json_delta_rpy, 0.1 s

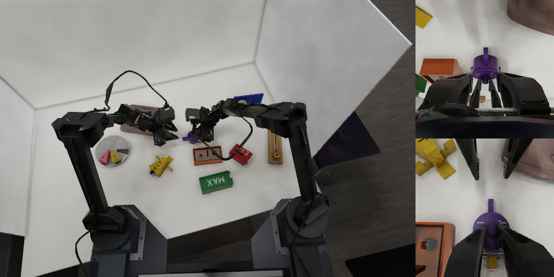R 385 43 47, -4 62 -79, 100 7 0, 12. L 378 123 68, 4 -66 -75, 100 7 -1, 30. Camera -118 6 942, 47 -2 -88, -5 -100 -1

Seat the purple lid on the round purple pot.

{"right": {"position": {"x": -0.4, "y": 0.0, "z": 0.0}, "grip": 0.04}}
